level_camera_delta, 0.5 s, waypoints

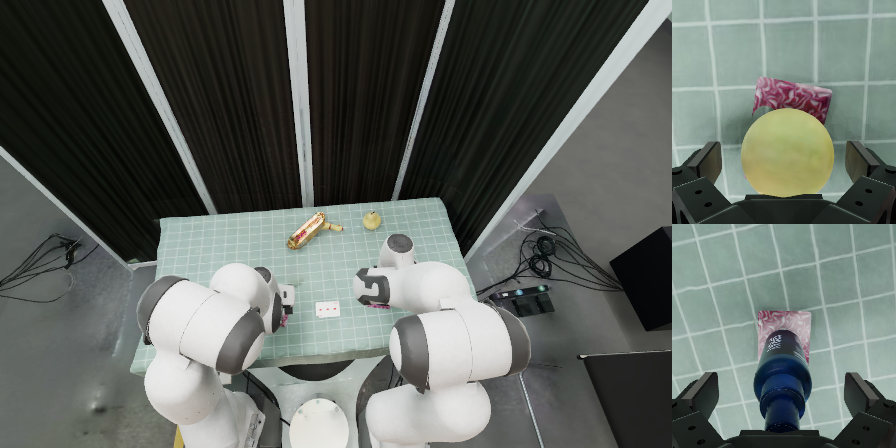R 186 1161 472, 0 100 0, -10 0 -99, 85. L -195 1232 405, 0 100 1, 7 1 -100, 85. Camera 1265, 2 84 54, 100 -2 0

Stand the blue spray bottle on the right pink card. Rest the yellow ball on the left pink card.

R501409499500501501499 L503410497499500499501
